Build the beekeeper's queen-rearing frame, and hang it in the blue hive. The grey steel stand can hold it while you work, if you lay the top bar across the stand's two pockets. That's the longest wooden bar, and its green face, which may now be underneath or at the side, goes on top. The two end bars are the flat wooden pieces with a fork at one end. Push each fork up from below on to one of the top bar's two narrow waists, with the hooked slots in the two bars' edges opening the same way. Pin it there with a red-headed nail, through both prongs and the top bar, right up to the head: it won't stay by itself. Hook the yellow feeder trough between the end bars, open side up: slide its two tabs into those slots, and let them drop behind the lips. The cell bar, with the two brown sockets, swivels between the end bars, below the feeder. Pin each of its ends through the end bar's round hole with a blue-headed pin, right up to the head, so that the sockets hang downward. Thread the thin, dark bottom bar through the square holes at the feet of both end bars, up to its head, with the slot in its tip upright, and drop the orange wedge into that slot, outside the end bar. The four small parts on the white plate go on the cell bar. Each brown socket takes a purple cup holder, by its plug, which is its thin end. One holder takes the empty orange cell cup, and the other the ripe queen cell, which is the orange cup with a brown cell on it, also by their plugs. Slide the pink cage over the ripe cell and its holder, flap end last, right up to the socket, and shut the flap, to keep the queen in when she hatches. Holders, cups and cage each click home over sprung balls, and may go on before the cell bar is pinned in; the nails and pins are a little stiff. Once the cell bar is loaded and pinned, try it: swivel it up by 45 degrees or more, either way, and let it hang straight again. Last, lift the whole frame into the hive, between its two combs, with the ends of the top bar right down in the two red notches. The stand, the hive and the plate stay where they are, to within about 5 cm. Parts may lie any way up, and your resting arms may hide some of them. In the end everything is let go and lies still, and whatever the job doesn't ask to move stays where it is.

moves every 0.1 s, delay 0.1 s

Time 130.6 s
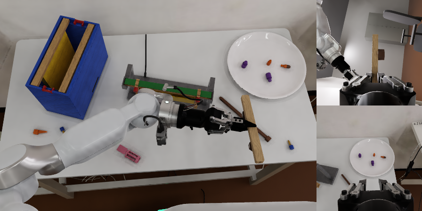C566 R607677341498583556600500504031e625569222 L561681316598492480506599485014e415677281

L498506508506501503490
Re489487506 L498503510506500502490
Re489487507 L499500508505501501490e501479515
R502500499 L499502507504501501490e502476516
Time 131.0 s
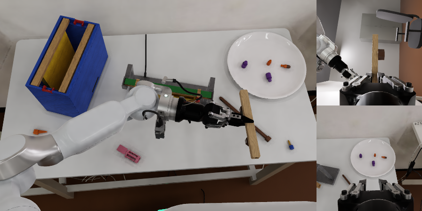C566 R606677341498582557600500504031e623567223 L560683320598496479502600493014e415671286

L499504507505501502490
L499504506504501502490
L500502505e502482511
Re493492504 L500499503e501483509
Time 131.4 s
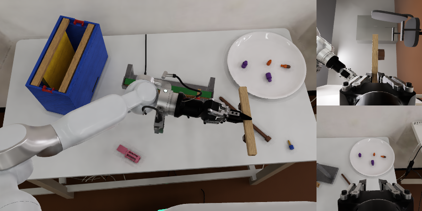C566 R606677341498583556600500504031e622566224 L560684322597499478500600498014e416665290

Re494493504
R502501499
hold
hold
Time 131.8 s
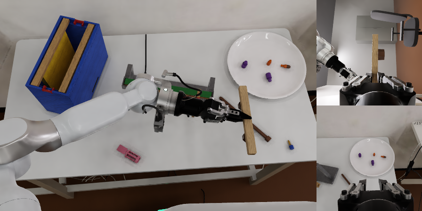C566 R606677341498583556600500504031e620565225 L560685322597500477500600499014e416661292

hold
R501497503503494496506
R503495507507488492506
R502494507508486491500
R501495506508486491500
R502495506508486491500
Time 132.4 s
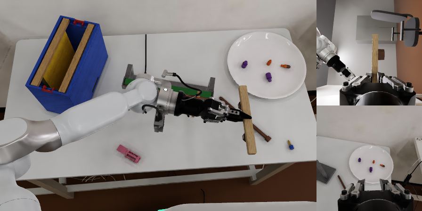C566 R608675344497577564597487520037e621565223 L560684323597500477500600499014e416661292

R502495506508486491500
R503495506508487491500
R503495506508487492500
R503495506508486492500
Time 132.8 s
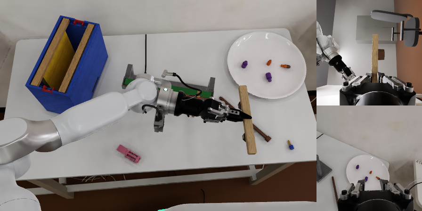C566 R609673347493569572588471537037e621566222 L560684323597500477500600499014e416661292

R505495507508486491500
R505495507508487491500
R504496507508487491500e507508499
R504497506508486491500e508510499
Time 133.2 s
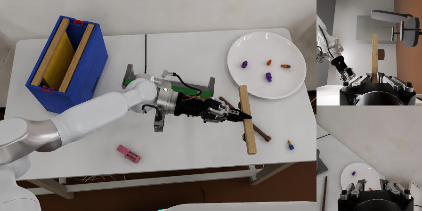C566 R610670350485560578574454549037e623567222 L560684323597500477500600499014e416661292

R504495507508486491500
R505495507508487491500
R505495507508487491500
R505496507508487491500
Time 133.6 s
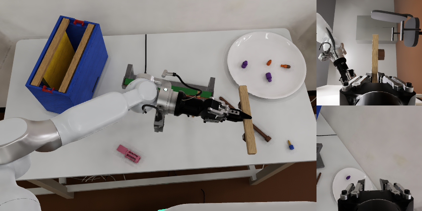C566 R610667353476553581555438556037e625570222 L560684323597500477500600499014e416661292

R506496508508486491500
R505496508508486491500
R506495508508487491500
R504495508508487491500
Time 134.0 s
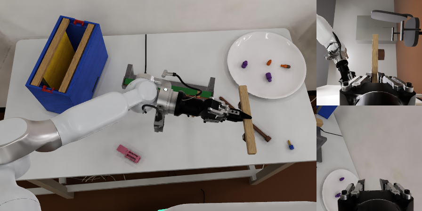C566 R612665356465547581533425558037e629575224 L560684323597500477500600499014e416661292

R505495509509487491500e518529496
R504495510509486492500e520535495
R503493511509486493500
R504499512508487490500
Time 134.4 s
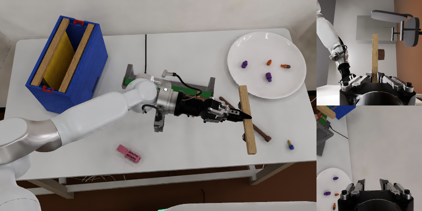C566 R613664359455543578510415552037e635585224 L560684323597500477500600499014e416661292

R503506513507487489500
R500515514505487489500e518549506
R501523515503488488500e518559506
R498527517502490488500
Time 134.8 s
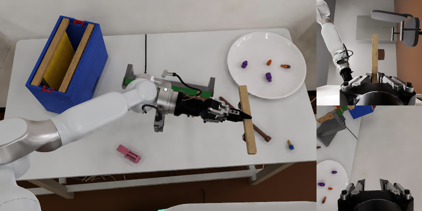C566 R614668363448547571483412545037e640599227 L560684323597500477500600499014e416661292

R497531517501492488500
R496521512501495494500
R498531508499494492500e494477531
R499540509497492487500
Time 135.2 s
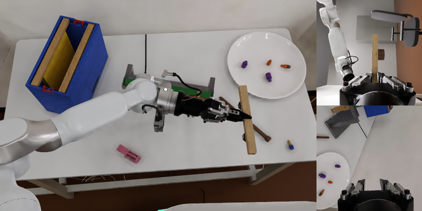C566 R613676369447551568467414539037e643612233 L560684323597500477500600499014e416661292

R498535507496493488500
R498534509497493488500
R498536511498492486500
R497530509498493489500
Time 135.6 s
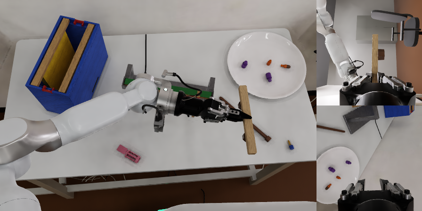C566 R613689373451561562449422536037e639603247 L560684323597500477500600499014e416661292

R496529510498493489500
R499533513499493487500
R496528510499493489500
R496530509498493489500e483495534
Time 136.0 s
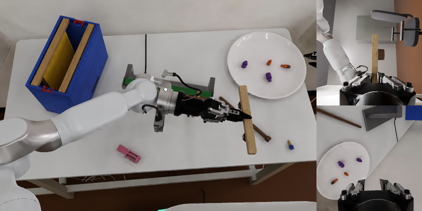C566 R613700378456569557433432531037e633601260 L560684323597500477500600499014e416661292

R497532512499492487500e479497538
R496529509498493489500
R496529509498493489500
R498533512499492487500
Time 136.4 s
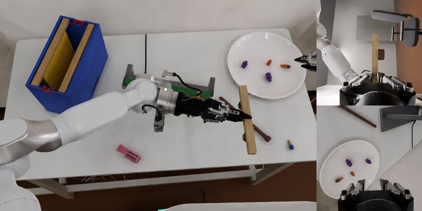C566 R612712382463576553421444525037e626601271 L560684323597500477500600499014e416661292

R495527511499493490500
R494528510499493489500
R497532513499492487500
R494528510499493490500
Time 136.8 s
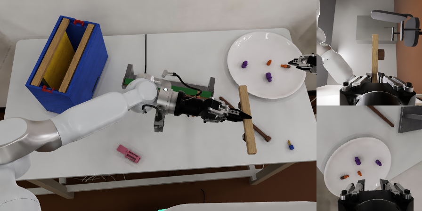C566 R612723387471582550411458517037e620604281 L560684323597500477500600499014e416661292

R495528511499493489500
R497532512499492487500
R495528510499493489500
R495529509498493490500
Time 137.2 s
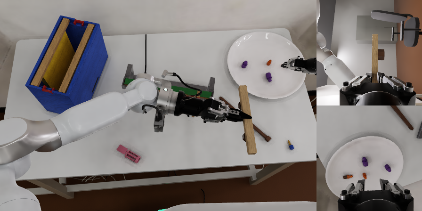C566 R611734392480586547404473508037e612609290 L560684323597500477500600499014e416661292

R497529511499492489500
R496528511499493489500
R496518504499496494500
R497513504499497495500
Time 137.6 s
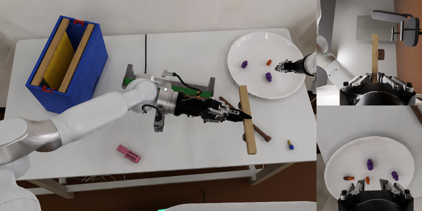C566 R610744395488589545401487500037e605616297 L560684323597500477500600499014e416661292

R499513505500497494500
R497514506500496495500
R497513503499497496500
R499510503499498496500
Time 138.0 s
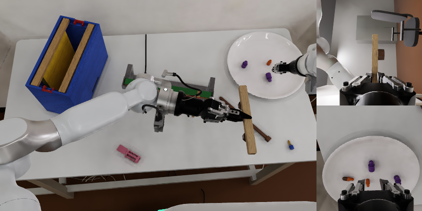C566 R610748397492589545400494496037e601620300 L560684323597500477500600499014e416661292

R498508502499498497500
R499508502500498497500
R499508502500498497500
R499508502499498497500
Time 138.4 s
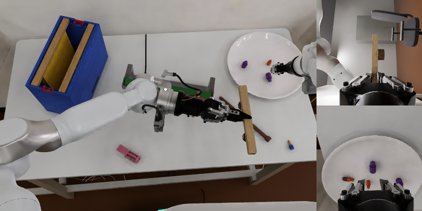C566 R610751398495590544400498493037e599622301 L560684323597500477500600499014e416661292

R499505502
R499502501
hold
hold
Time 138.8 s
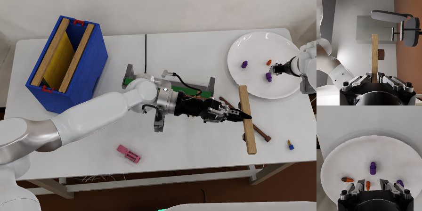C566 R610753399496590544400500492037e597625302 L560684323597500477500600499014e416661292

hold
R499510501
R498518503500499500500
R495523502
R496520502
R496515501
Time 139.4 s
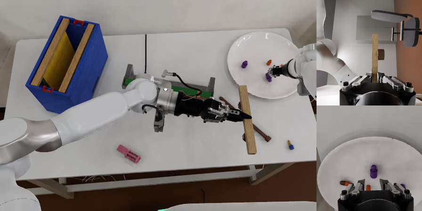C566 R610759400497590544400501491037e595631303 L560684323597500477500600499014e416661292

R497511502500499500500
R497509503
R498508504
R498506502
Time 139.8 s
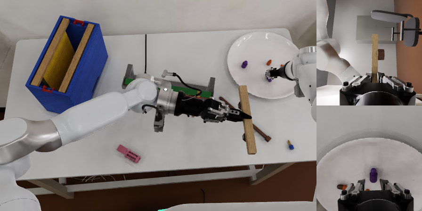C566 R610763401497590543400501490037e593636303 L560684323597500477500600499014e416661292

R497506502
R497506503
R497507504
R498505502
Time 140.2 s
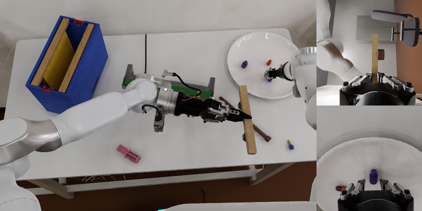C566 R609765402497590543401501490037e592640303 L560684323597500477500600499014e416661292

R498502501
R498500501
R498499501
R498500500
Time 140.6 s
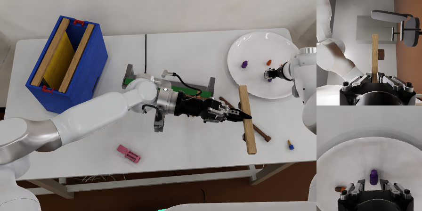C566 R609766402497590543401501490037e591642303 L560684323597500477500600499014e416661292

R498500500
hold
R499500500500500501463
R499500500500500500463
